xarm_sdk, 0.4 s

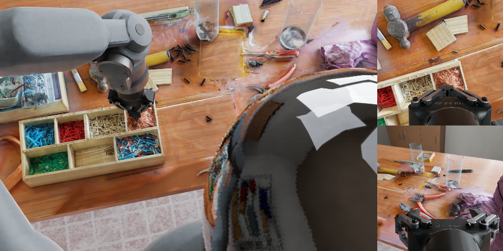R 309 -339 154, 79 23 -57, 29 -96 1, 102. L 418 106 66, 0 0 -100, -30 -95 0, 1. Camera -18 79 1009, 38 -8 -92, -20 -98 0
right.set_servo_cartesian([308.7, -338.7, 153.5, 178.5, -55.5, 17.8])
right.set_gripper_position(850)
left.set_servo_cartesian([417.6, 106.4, 65.7, -179.8, 0.3, -17.5])
left.set_gripper_position(10)

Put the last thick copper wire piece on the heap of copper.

left.set_servo_cartesian([419.6, 106.5, 68.3, -179.9, 0.2, -17.5])
left.set_gripper_position(136)
